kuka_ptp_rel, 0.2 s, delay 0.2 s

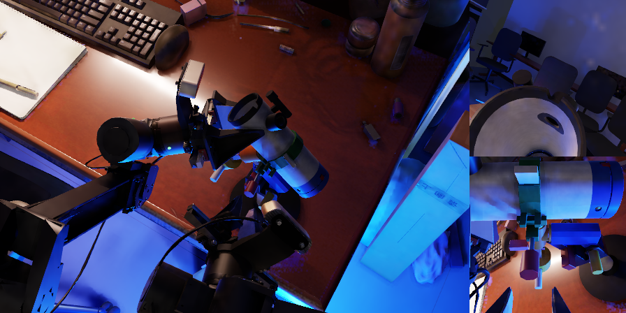R joints 72 103 89 -54 69 114, 277 9 224, 92 -17 -36, -38 -63 -68, 29. L joints -20 115 69 80 64 -55, 390 -8 269, 4 -97 22, -90 6 42, 56. Camera 2 -4 879, 48 4 -88, 2 -100 -3

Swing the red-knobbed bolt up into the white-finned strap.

R: PTP_REL {A1 -0.36, A2 -0.32, A3 -0.57, A4 1.27, A5 0.13, A6 -1.17}
R: GRIP(30.1)
L: GRIP(15.4)
